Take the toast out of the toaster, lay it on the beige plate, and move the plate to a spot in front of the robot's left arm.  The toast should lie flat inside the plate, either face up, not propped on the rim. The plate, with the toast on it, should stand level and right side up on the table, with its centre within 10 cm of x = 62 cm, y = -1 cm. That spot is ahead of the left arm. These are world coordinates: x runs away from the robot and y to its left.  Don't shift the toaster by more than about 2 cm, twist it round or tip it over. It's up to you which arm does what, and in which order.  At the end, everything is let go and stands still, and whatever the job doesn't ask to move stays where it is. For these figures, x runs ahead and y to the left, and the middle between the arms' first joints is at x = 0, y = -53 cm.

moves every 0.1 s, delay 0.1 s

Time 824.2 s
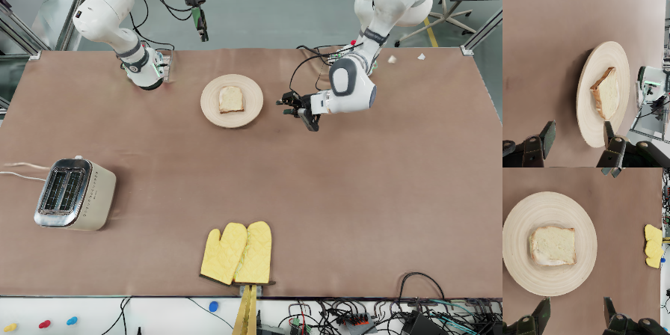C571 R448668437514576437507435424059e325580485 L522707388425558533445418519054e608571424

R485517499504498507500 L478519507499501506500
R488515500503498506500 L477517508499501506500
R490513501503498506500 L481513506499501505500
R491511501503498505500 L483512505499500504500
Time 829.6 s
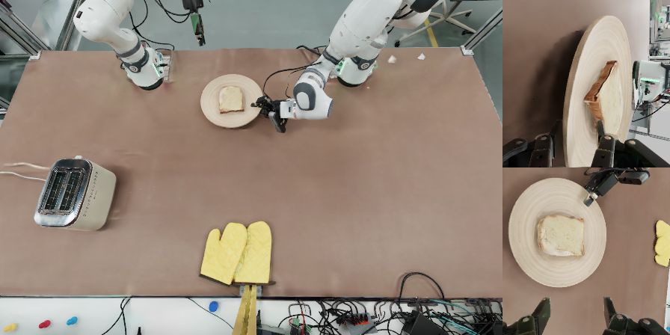C571 R444673436510579439513439422059e324579484 L495727401419547535457412518038e592590402

L499503500499500498462
L500502500499500498477
L499500501499501499492
L499499501499501499493
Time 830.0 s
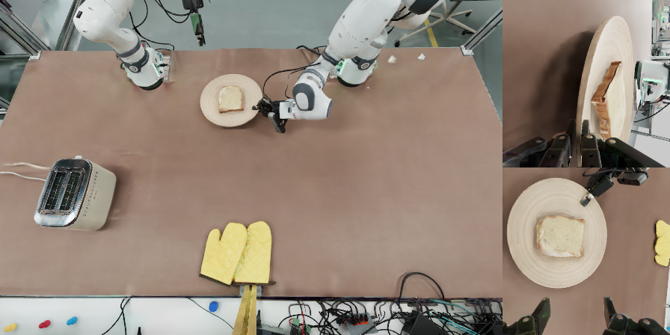C571 R444673436510579439513439422059e325579484 L496728400419548535456412518007e591590402

L499499501499501499493
hold
hold
hold
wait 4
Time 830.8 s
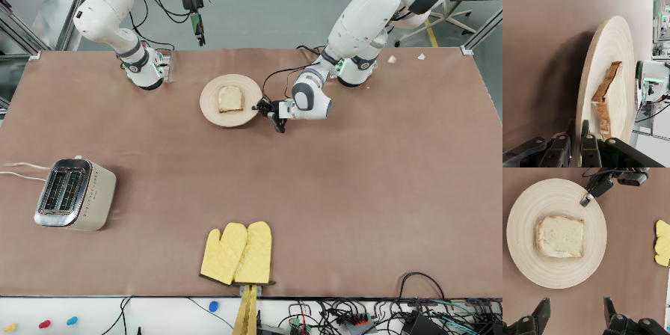C571 R444673436510579439513439422059e325579484 L495728400420549535455413519007e591590402

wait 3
L501495500
L502491500
L504479499501500501493
L506468498
L510458496
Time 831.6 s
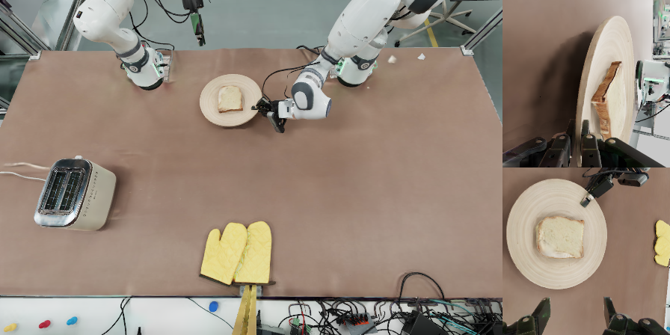C571 R444673436510579439513439422059e325579484 L495728400420549535456413520007e591589403

L514451496502499502493
L522453495503498502493
L529458494503497503493
L538468490504495502493
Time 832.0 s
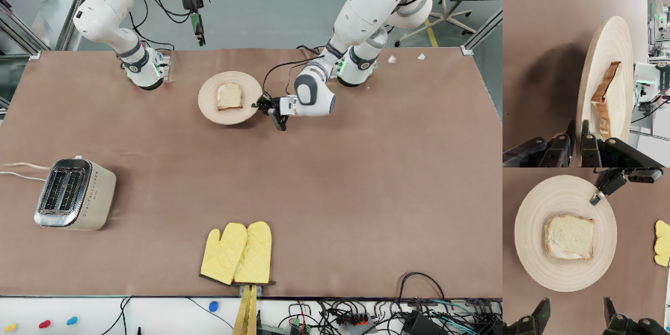C571 R444673436510579439513439422059e325579484 L497717397419549533456413521007e596583408

L543477486504494502493
L547483482504493502493
L548486480503492502493
L548487479503492502493
